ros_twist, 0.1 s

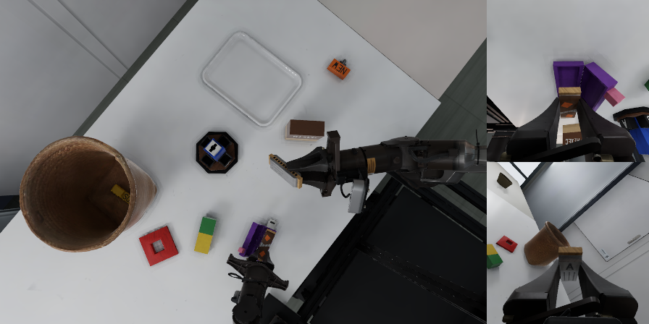R 274 -39 321, 67 74 1, 49 -45 75, 26. L 177 161 55, 14 -47 -87, 97 24 2, 26. Camera 335 44 938, 5 -6 -100, -77 -64 0

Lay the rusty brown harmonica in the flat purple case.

right_twist: {linear: {x: 0.000, y: 0.000, z: 0.000}, angular: {x: 0.00, y: 0.00, z: 0.00}}
right_gripper: {position: 0.000}
left_twist: {linear: {x: 0.004, y: -0.001, z: -0.004}, angular: {x: 0.00, y: 0.00, z: 0.00}}
left_gripper: {position: 0.000}
